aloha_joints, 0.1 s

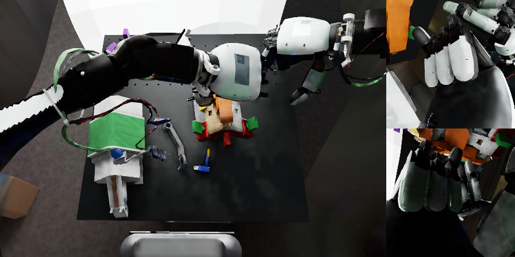R joints -16 -74 112 86 -69 -145, 480 -152 127, -61 46 -64, -55 -83 -8, 65, tips 38 116 70, 42 29 81, 23 76 1, 39 72 -12, 53 71 -25. L joints 4 -82 75 -47 35 140, 450 -40 139, -25 -1 -97, 12 -99 -2, 35, tips 33 -103 77, 36 -46 84, 15 -76 10, 30 -76 -4, 44 -76 -15. Camera 144 0 700, 39 3 -92, 2 -100 -3
[0.064, -1.424, 1.315, -0.817, 0.619, 2.435, 0.37, 0.033, -0.103, 0.077, 0.036, -0.046, 0.084, 0.015, -0.076, 0.010, 0.030, -0.076, -0.004, 0.044, -0.076, -0.015, -0.283, -1.295, 1.951, 1.497, -1.197, -2.535, 0.67, 0.038, 0.116, 0.070, 0.042, 0.029, 0.081, 0.023, 0.076, 0.001, 0.039, 0.072, -0.012, 0.053, 0.071, -0.025]

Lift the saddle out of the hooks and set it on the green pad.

[0.035, -1.426, 1.315, -0.808, 0.642, 2.422, 0.43, 0.033, -0.102, 0.076, 0.036, -0.047, 0.084, 0.015, -0.076, 0.010, 0.030, -0.076, -0.004, 0.044, -0.076, -0.015, -0.283, -1.295, 1.951, 1.497, -1.197, -2.535, 0.73, 0.038, 0.115, 0.070, 0.042, 0.030, 0.081, 0.023, 0.076, 0.001, 0.039, 0.072, -0.012, 0.053, 0.071, -0.025]
